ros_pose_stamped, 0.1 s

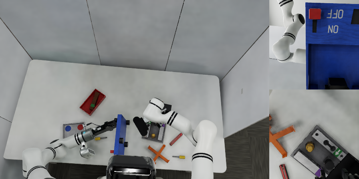R 363 -123 99, 9 -11 -99, 83 56 1, 40. L 320 63 220, 41 -90 15, 0 -17 -99, 33. Camera 53 -22 1323, 37 2 -93, 6 -100 0
right_pose: {position: {x: 0.3630, y: -0.1235, z: 0.0993}, orientation: {x: 0.469, y: 0.880, z: -0.026, w: 0.063}}
right_gripper: {position: 0.0398}
left_pose: {position: {x: 0.3201, y: 0.0629, z: 0.2197}, orientation: {x: -0.161, y: 0.630, z: -0.747, w: 0.135}}
left_gripper: {position: 0.0332}

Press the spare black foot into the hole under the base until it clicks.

right_pose: {position: {x: 0.3668, y: -0.1264, z: 0.0983}, orientation: {x: 0.461, y: 0.884, z: -0.035, w: 0.073}}
left_pose: {position: {x: 0.3200, y: 0.0627, z: 0.2199}, orientation: {x: -0.161, y: 0.630, z: -0.748, w: 0.134}}
left_gripper: {position: 0.0197}
